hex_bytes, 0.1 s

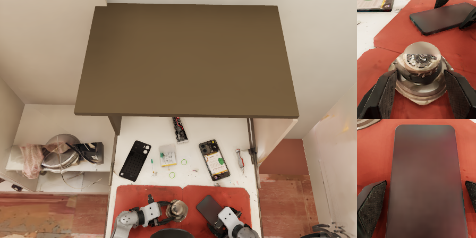R 149 1112 176, -50 67 55, 74 1 67, 82. L -19 1094 193, 89 38 26, 28 0 -96, 47. Camera 1126, 1 89 46, 100 -1 0

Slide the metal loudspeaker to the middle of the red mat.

8008008007FB7FF8085408497F17997D77FB89B6FF
